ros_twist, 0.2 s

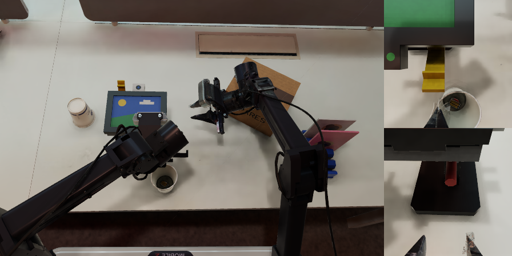R 435 -75 122, -2 87 -50, 100 2 -1, 35. L 290 38 174, 41 -2 -91, -1 -100 2, 0. Camera 8 -11 957, 41 -6 -91, -2 -100 6

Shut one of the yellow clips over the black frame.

right_twist: {linear: {x: 0.000, y: 0.000, z: 0.000}, angular: {x: 0.00, y: 0.00, z: 0.00}}
right_gripper: {position: 0.036}
left_twist: {linear: {x: 0.048, y: 0.001, z: 0.023}, angular: {x: 0.01, y: 0.02, z: -0.02}}
left_gripper: {position: 0.000}
